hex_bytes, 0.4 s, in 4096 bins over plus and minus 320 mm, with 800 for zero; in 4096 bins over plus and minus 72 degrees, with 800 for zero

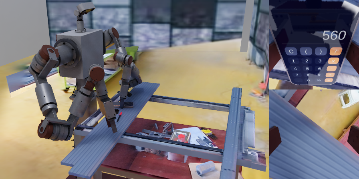R -112 680 1313, 24 97 -7, 33 -15 -93, 84. L -85 745 1767, -17 99 0, 2 0 -100, 78. Camera 985, 0 34 94, 100 0 0

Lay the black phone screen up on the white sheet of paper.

8008008008008008000007FB8007E180080080090B
